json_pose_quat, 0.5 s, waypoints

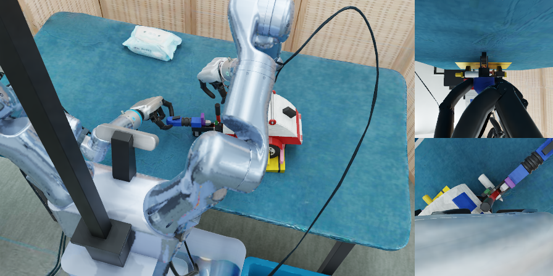R 421 -101 175, -26 -13 -96, 52 81 -25, 32, tips -8 96 116, -25 121 141, -25 80 84, -39 82 69, -57 80 62. L 387 34 63, 17 -87 -46, 98 19 0, 27, tips 26 93 114, 56 116 140, 46 80 85, 53 84 62, 67 80 48. Camera -353 -277 1058, 57 15 -80, 27 -96 1
{"right": {"position": [0.421, -0.101, 0.175], "rotation": [0.104, -0.287, -0.947, 0.103], "gripper": 0.032, "thumb": [-0.008, 0.096, 0.116], "index": [-0.025, 0.121, 0.141], "middle": [-0.025, 0.080, 0.084], "ring": [-0.039, 0.082, 0.069], "little": [-0.057, 0.080, 0.062]}, "left": {"position": [0.387, 0.034, 0.063], "rotation": [0.399, 0.543, 0.661, -0.330], "gripper": 0.027, "thumb": [0.026, 0.093, 0.114], "index": [0.056, 0.116, 0.140], "middle": [0.046, 0.080, 0.085], "ring": [0.053, 0.084, 0.062], "little": [0.067, 0.080, 0.048]}}

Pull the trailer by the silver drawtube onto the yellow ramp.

{"right": {"position": [0.372, -0.178, 0.302], "rotation": [0.102, -0.287, -0.947, 0.103], "gripper": 0.039, "thumb": [-0.008, 0.097, 0.115]}, "left": {"gripper": 0.000, "index": [0.056, 0.115, 0.139]}}
